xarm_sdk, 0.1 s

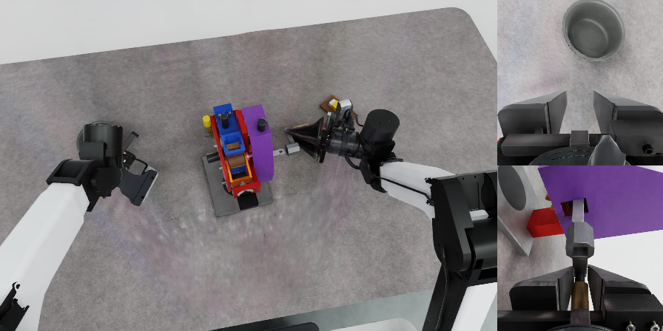R 485 -148 112, 40 91 -9, 17 2 98, 15. L 483 252 91, 49 23 -84, 70 -68 22, 29. Camera 162 1 748, 38 -6 -92, -16 -99 0
right.set_servo_cartesian([485.1, -147.8, 112.4, 95.1, -8.6, 155.4])
right.set_gripper_position(138)
left.set_servo_cartesian([482.6, 251.9, 90.6, 165.4, -29.5, 53.1])
left.set_gripper_position(265)

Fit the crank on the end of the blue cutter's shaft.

right.set_servo_cartesian([484.3, -146.3, 112.8, 95.1, -8.4, 155.3])
right.set_gripper_position(0)
left.set_servo_cartesian([482.9, 251.5, 90.3, 165.5, -29.3, 52.9])
left.set_gripper_position(264)
